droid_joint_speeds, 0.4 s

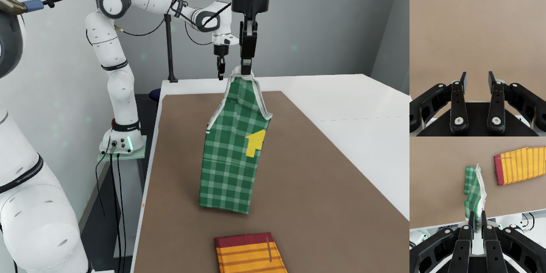R joints 33 -12 -10 -89 -2 78 35, 432 -226 441, 1 0 -100, -18 -98 -1, 12. L joints 2 -13 6 -125 1 113 13, 478 516 201, 0 0 -100, -3 -100 0, 41. Camera 297 -800 595, 7 87 -49, 100 -8 0

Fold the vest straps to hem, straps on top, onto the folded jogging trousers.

[-0.06, 0.04, -0.18, 0.18, -0.02, -0.12, -0.53, 1.00, 0.00, 0.00, 0.00, 0.00, 0.00, 0.00, 0.00, 0.54]
